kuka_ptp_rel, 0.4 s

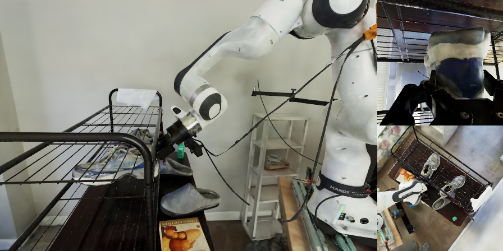R joints 10 15 4 -127 120 154 -139, 622 192 227, 61 56 -56, -66 75 2, 73. Camera 288 682 510, 33 -90 -27, -93 -36 5

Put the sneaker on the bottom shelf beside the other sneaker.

PTP_REL {A1 -0.17, A2 0.79, A3 0.07, A4 0.38, A5 -0.02, A6 -0.48, A7 -0.12}
GRIP(32.7)
